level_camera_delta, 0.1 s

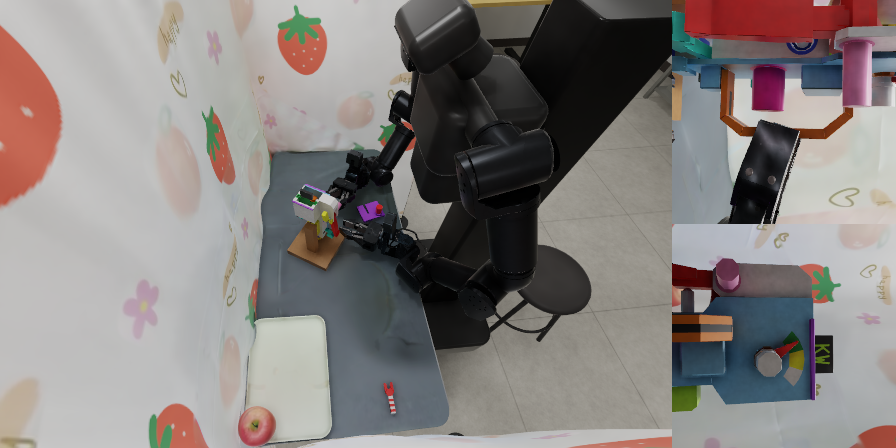R -16 810 631, -45 -29 -84, -88 1 47, 38. L 30 879 585, -91 4 41, 41 0 91, 25. Camera 956, 0 83 56, 100 0 0

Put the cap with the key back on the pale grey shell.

R516488521499500502506 L500500500500500500499
